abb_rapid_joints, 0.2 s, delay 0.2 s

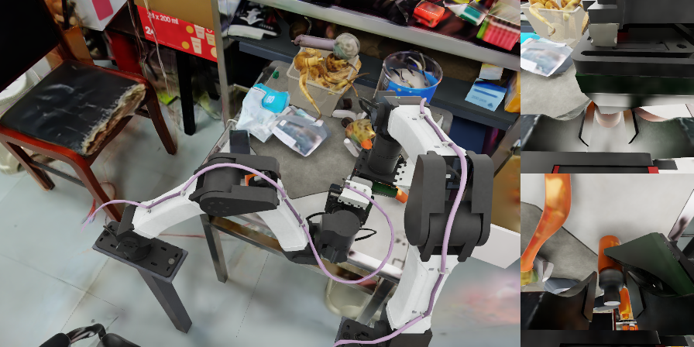R joints 23 107 85 -69 1 115, 316 -124 85, -2 -3 -100, -100 3 2, 48. L joints -71 138 71 66 -74 -1, 313 -118 55, 100 5 0, 5 -100 0, 44. Camera -251 -122 854, 53 23 -81, 39 -92 0
T_ROB_R: MoveAbsJ [23.0,107.3,84.6,-68.9,0.8,114.8], vmax, fine, tool0;
T_ROB_R: g_MoveTo 48.3;
T_ROB_L: MoveAbsJ [-70.8,137.9,70.6,66.5,-73.7,-0.8], vmax, fine, tool0;
T_ROB_L: g_MoveTo 44.2;

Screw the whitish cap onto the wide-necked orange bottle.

T_ROB_R: MoveAbsJ [22.8,112.0,93.2,-71.6,0.8,74.8], vmax, fine, tool0;
T_ROB_R: g_MoveTo 47.6;
T_ROB_L: g_MoveTo 0.0;
